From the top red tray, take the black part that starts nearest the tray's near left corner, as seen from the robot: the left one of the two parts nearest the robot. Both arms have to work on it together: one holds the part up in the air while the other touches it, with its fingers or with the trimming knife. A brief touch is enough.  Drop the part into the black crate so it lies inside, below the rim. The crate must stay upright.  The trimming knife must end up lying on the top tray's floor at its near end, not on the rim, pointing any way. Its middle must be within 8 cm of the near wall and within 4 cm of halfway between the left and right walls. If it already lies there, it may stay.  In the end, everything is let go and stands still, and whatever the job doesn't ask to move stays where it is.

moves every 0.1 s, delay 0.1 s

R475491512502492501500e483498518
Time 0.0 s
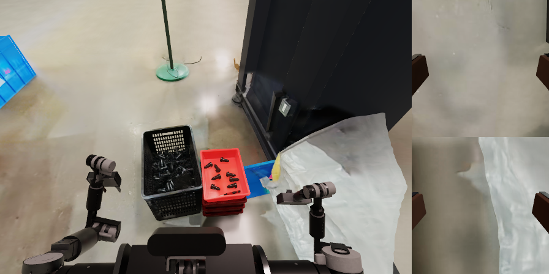C548 R610779374500596527600500498074e634773311 L368774389498600501600502503074e366762334

R420465535506474501500e445488556
R382440545509460499500e417472580
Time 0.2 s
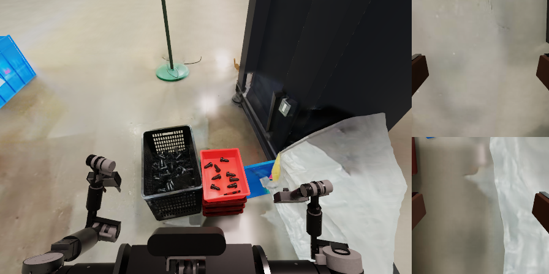C548 R600775379497596529600501510074e627772317 L368774389498600501600502503074e366762334

R402443532510467497500e430469563
R457472512505486499500e469484526
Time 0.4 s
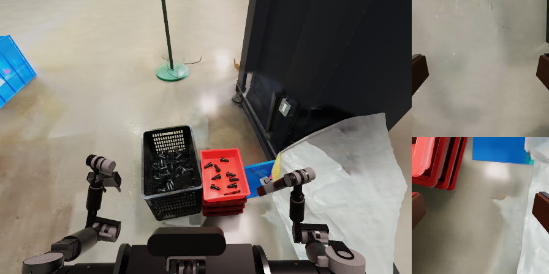C548 R576763387489594533593498537074e612767332 L368774389498600501600502503074e366762334

R491494502
hold
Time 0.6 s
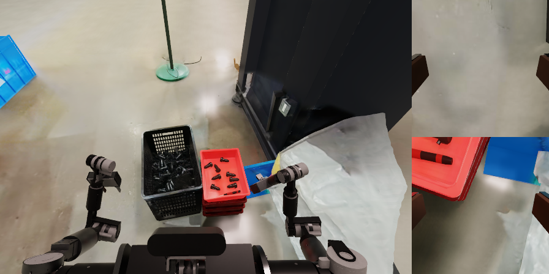C548 R570759389487593535590496543074e606764336 L368774389498600501600502503074e366762334

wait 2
R496500502500499500500e498499501
R486501509499495500500e491496505
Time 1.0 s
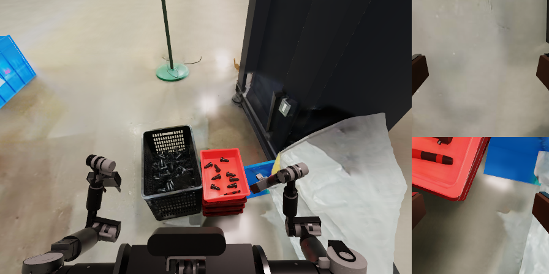C548 R569759389487593535590496544074e605764337 L368774389498600501600502503074e366762334

R473503517497490500500e483492510
R461505522495487499500e476488514
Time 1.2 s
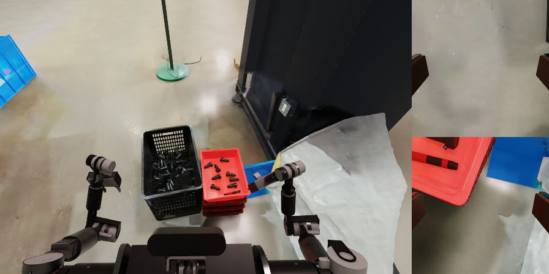C548 R565759391485593533587497549074e603763338 L368774389498600501600502503074e366762334

R451506524495484499500e470485516
R444508524495481498500e466482516
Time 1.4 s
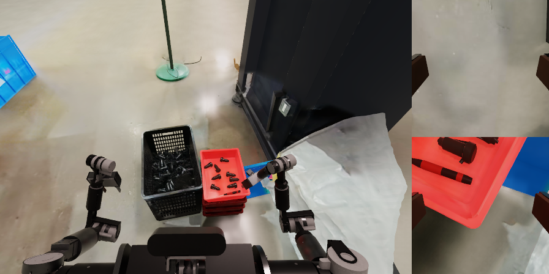C548 R556760397483595527581498558074e597760341 L368774389498600501600502503074e366762334

R441510521495480497500e464480516
R441511518495481497500e464478514
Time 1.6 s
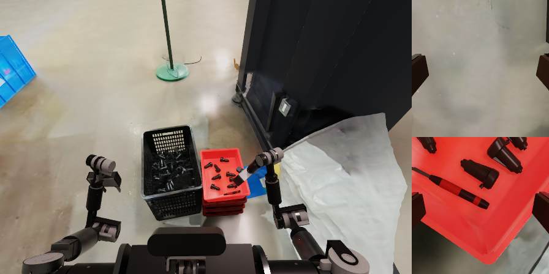C548 R543762402481596521572499570074e590756344 L368774389498600501600502503074e366762334

R445512514495482496500e466478512
R451512509496483495500e469479510
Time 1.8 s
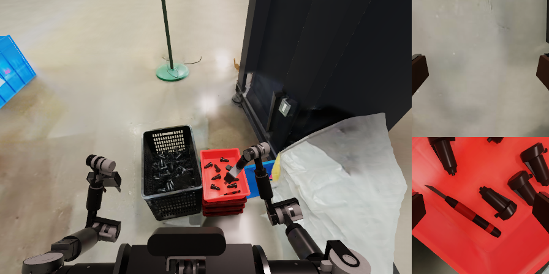C548 R531765405481597515561500579074e582751347 L368774389498600501600502503074e366762334

R459511505497486496500e474483507
R471509502498490497500e481487504
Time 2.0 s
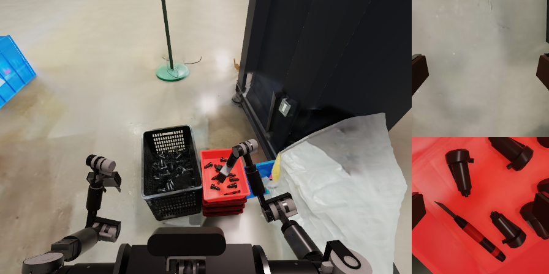C548 R521768407483598510551500586074e576747349 L368774389498600501600502503074e366762334

R483506501499494498500e489493502
R494502500e496497501
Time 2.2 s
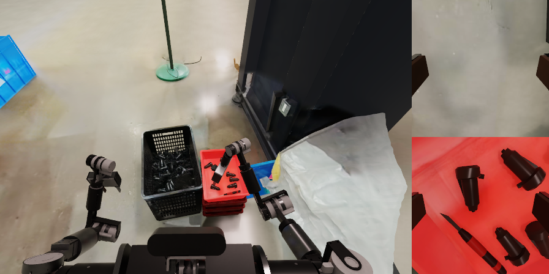C548 R516770407484598508545500589074e573745350 L368774389498600501600502503074e366762334

hold
hold
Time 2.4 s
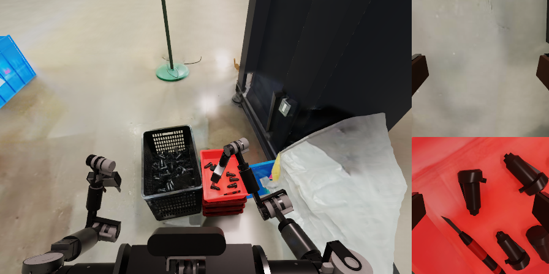C548 R515770407484598507544500590074e572744350 L368774389498600501600502503074e366762334

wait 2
R500506499500499500472 L503498502501503499486
R501511497500498500472 L506497505502505498486
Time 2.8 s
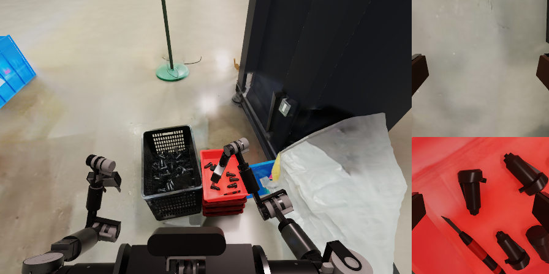C548 R515770407484598507544500590066e572745350 L368774390498600501600502502070e366762334

R502513496500498500489 L507496506503506497494
R502514496500498500500 L507496505503506497500
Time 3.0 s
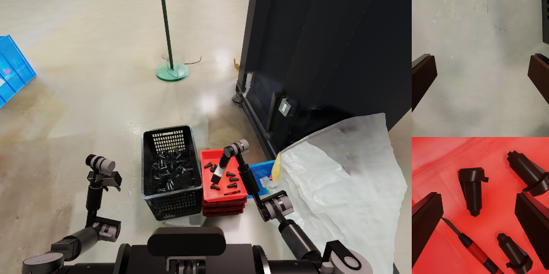C548 R515773406484598507543500590049e573746349 L370773391500600503600500498062e366762334

R501512497500498500500 L505497505502505498500
R501512497500497500500 L505497505502505497500
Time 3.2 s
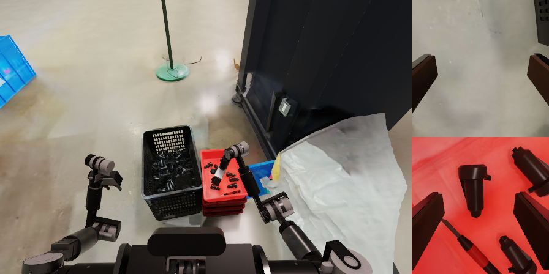C548 R516776406484598507541500591048e574748347 L371772392502600505600498494062e366761334

R502513496 L506496505503506497500
R502514496500498500500 L507496505503506497500
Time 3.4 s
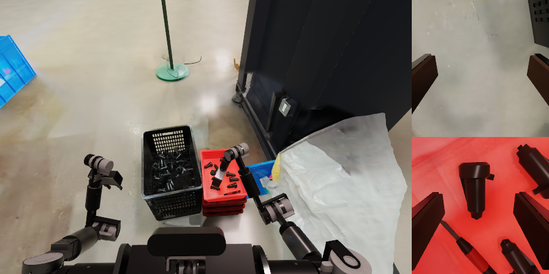C548 R516778405484598507539500592048e574750346 L372772393505600507599496489061e366761335

R502514496500497500500 L507496505503506497500
R502512497 L506496505503505498500
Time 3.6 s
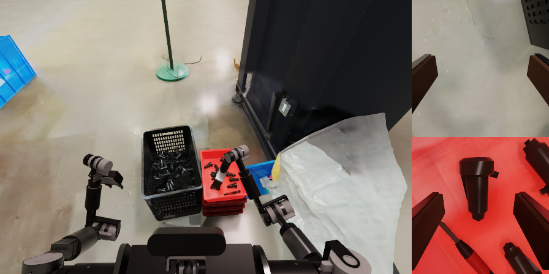C548 R516781404484598507538500593048e575751345 L374771394508599509599494485061e366761335

R501512499 L505496505502505498500e506499502
R500513499 L506496505502506497500e507499502
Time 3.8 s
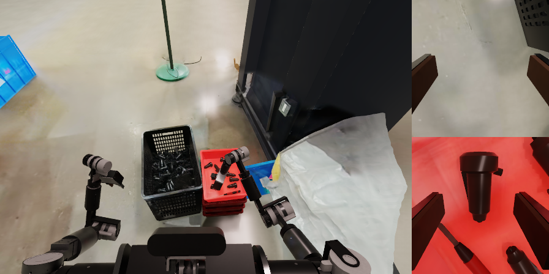C548 R516784404484598506537500593048e576753344 L375770395509599511598493481061e366761335

R500514499 L507496506503506497500
R500514500 L507496506503506497500
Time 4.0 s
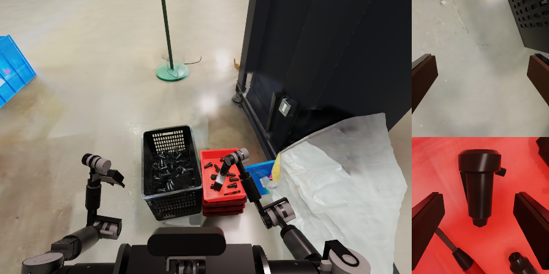C548 R516787404483598507537500593048e576754343 L377769397513598512596491475061e367761336

R501512500 L506497504502505498500
R501509500 L506497504504509496500
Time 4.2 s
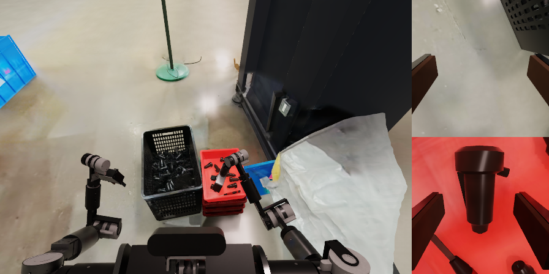C548 R516789404484598507537500593048e577755342 L378768398515598513595490472061e367760336

R500507500 L506496505506514494500
R500505499 L505496505506514494500
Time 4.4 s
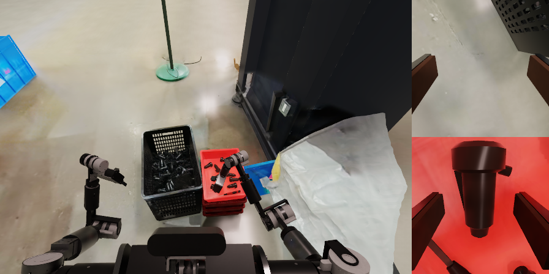C548 R516791404484598506537500593048e577756342 L379768399520597516592487463061e366761335

R500504499 L506497505506513494500e501502497
R500502500500499500460 L503498502504507496500e504502498
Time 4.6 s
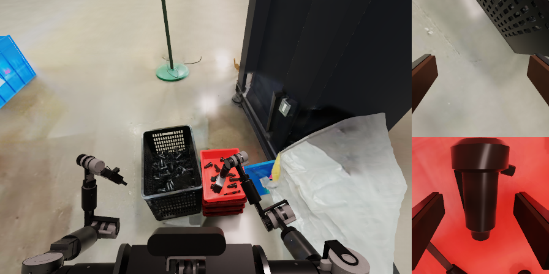C548 R516792403484598506537500593048e577756341 L381767400526595518587485452061e365761335

R500500500500499500460
R500500500500500500475
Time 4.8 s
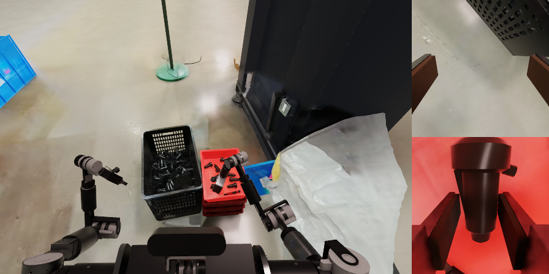C548 R516793403484598506536500593023e577756341 L381766400528594519585485449061e366761334

R500500500500500500482
R500500500500500500482
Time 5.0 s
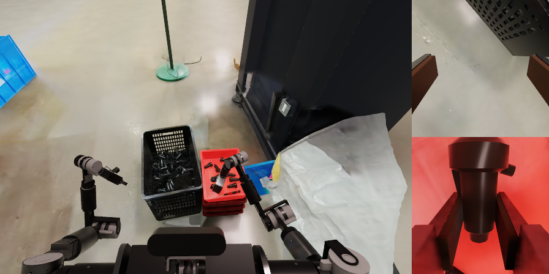C548 R516792403484598506536500593020e577756341 L381766400528594519585485449061e366761334

R500500500500500500481
R500494500 L500494500501504498500
R500488500 L501488500503508497500
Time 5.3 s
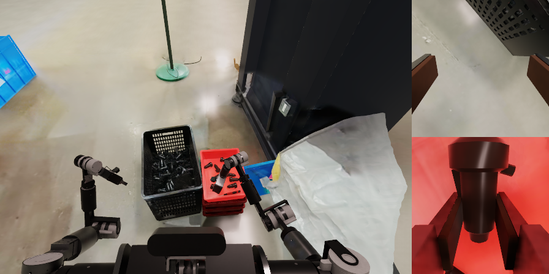C548 R516792403484598506536500593020e577756341 L381766400529594519584484448061e366761335

R500486501 L500486501504508497500
R500489501 L500489500503506497500
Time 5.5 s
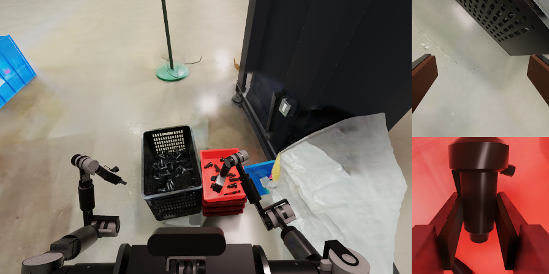C548 R517789403484598506536500593019e577755342 L382763400533592519580484442061e365760335

R500488500 L500489500503506497500
R500486500 L500487501503507497500e503494506
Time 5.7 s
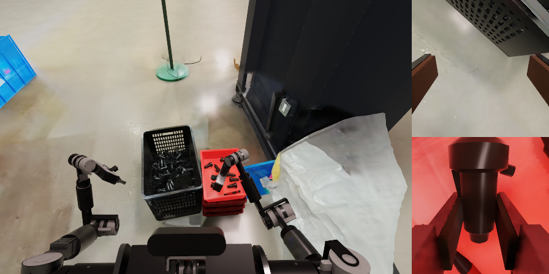C548 R517787403484598506536500593019e577754343 L382761400536591520577483438061e365759336

R499486501 L500485501504508496500e504493507
R499489501 L501488500503506496500
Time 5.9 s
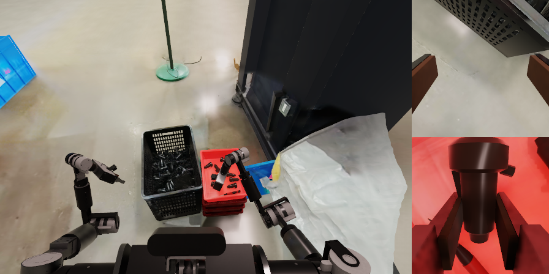C548 R517784403484598506536500593019e576753344 L382758400539590520572483433061e365758337

R500495500 L499495500
hold
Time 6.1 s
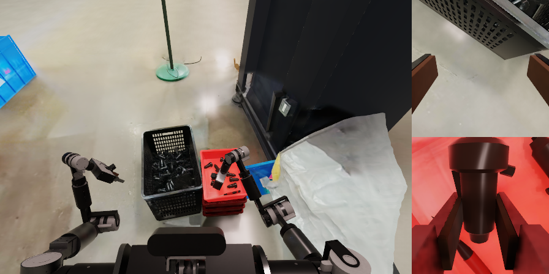C548 R517782404484598506536500593019e576752345 L382756400542589520570482430061e365757338

hold
hold
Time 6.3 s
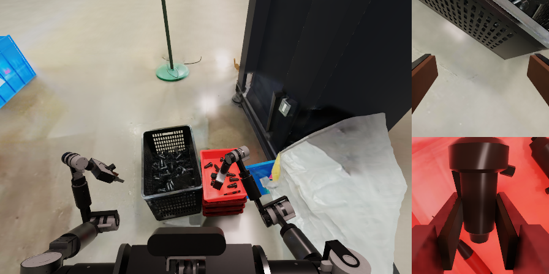C548 R517782404484598506536500593019e576752345 L382756400542588520570482430061e365757338

hold
R494479503500496504490e498491507
R481432508502484515490e497472521
R475397509505475522490e496458530
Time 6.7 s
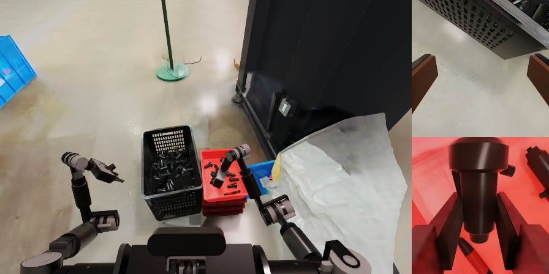C548 R514774404477597505529502596019e575748348 L382756400542588520570482430061e365757338

R483413505506480517490e497464523
R493461502504492507490e498484510
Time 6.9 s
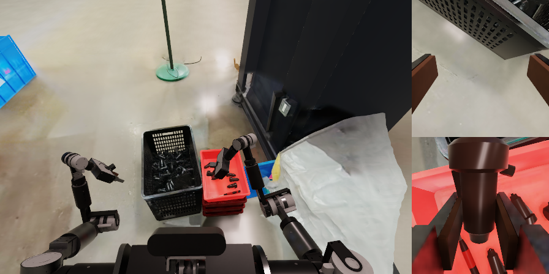C548 R509753406461592503512502599019e575741353 L382756400542588520570482430061e365757338

R499492501
hold
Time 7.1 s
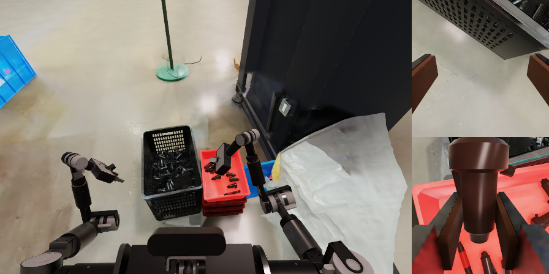C548 R508747406458591503508500600019e574738355 L382756400542588520570482430061e365757338

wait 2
L510499504501502500500e503499502
L536497515503509497500e511497506
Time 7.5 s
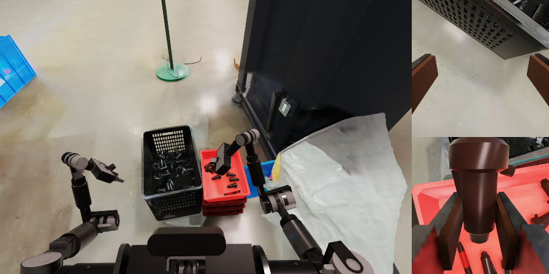C548 R508747406458591503508500600019e574738355 L382756401542588520569483430061e365757339

L569495526506517494500e521493511
L599492529508522491500e530490515
